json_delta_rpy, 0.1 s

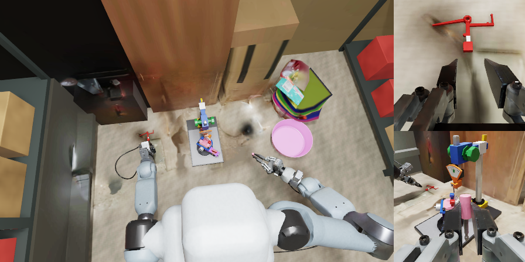R 316 -271 287, 66 73 -18, 74 -67 0, 11. L 511 319 52, 70 10 -71, 14 -99 0, 29. Camera 51 38 1493, 34 -2 -94, -11 -99 -1

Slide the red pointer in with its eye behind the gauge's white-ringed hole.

{"right": {"grip": 0.00}, "left": {"position": {"x": 7.8, "y": 0.9, "z": -7.1}, "rotation": {"roll": -0.5, "pitch": 0.1, "yaw": 0.0}, "grip": 0.30}}
